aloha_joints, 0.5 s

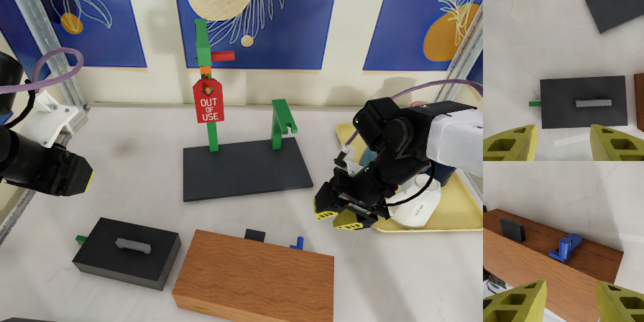R joints 18 85 64 -61 -28 24, 242 -146 130, -4 48 -88, -8 -88 -47, 33. L joints -3 59 71 -74 5 10, 226 283 243, 45 -10 -89, -23 -97 -1, 36. Camera -81 -9 606, 70 4 -71, 5 -100 -1
[-0.045, 1.026, 1.240, -1.289, 0.081, 0.170, 0.39, 0.312, 1.492, 1.122, -1.062, -0.482, 0.423, 0.36]

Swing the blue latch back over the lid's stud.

[-0.045, 1.026, 1.240, -1.289, 0.081, 0.170, 0.38, 0.207, 1.198, 1.180, -1.262, -0.184, 0.155, 0.37]
